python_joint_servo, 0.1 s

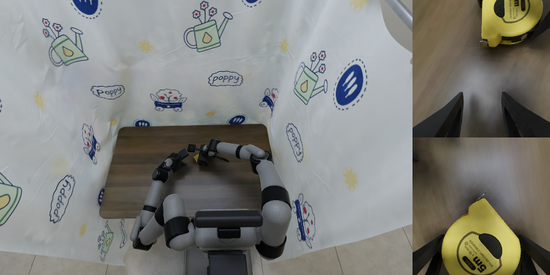R joints -63 0 -86 -59 46 37 -24, 463 89 30, 7 33 -94, 98 -22 0, 74. L joints 19 42 7 -131 -11 33 -61, 441 195 41, 40 -52 -75, -87 -48 -13, 38. Camera -119 50 1207, 53 0 -85, -2 -100 -2
right.servo_j([-1.091, 0.004, -1.503, -1.037, 0.808, 0.646, -0.425])
right.gripper.move(0.074)
left.servo_j([0.325, 0.741, 0.125, -2.289, -0.194, 0.574, -1.063])
left.gripper.move(0.038)

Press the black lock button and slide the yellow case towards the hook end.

right.servo_j([-1.081, 0.001, -1.504, -1.030, 0.805, 0.643, -0.421])
right.gripper.move(0.090)
left.servo_j([0.360, 0.777, 0.229, -2.372, -0.145, 0.618, -1.120])
left.gripper.move(0.051)
